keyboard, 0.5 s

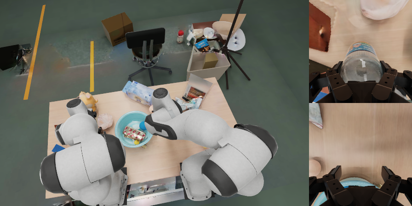R 39 1034 403, 6 100 -7, 15 -7 -99, 78. L -381 1072 328, 2 98 -21, 100 0 9, 67. Camera 1179, -1 89 47, 100 1 0

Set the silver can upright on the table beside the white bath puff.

R> a128 f3 s15 i6 e18 l2 L> a4 f10 s2 x40
